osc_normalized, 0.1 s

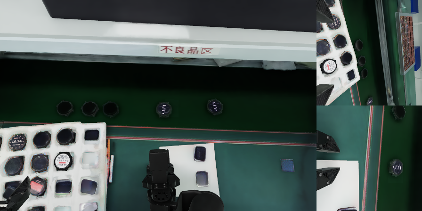R 315 -32 27, 57 5 -82, 9 -100 0, 31. L 266 331 198, 78 -22 -59, -25 -97 3, 108. Camera 167 -27 878, 38 1 -93, 4 -100 0

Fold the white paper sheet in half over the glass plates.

[-0.002, -0.002, -0.006, 0.001, 0.008, 0.009, 1.00, 0.000, 0.000, 0.000, 0.000, 0.000, 0.000, -1.00]
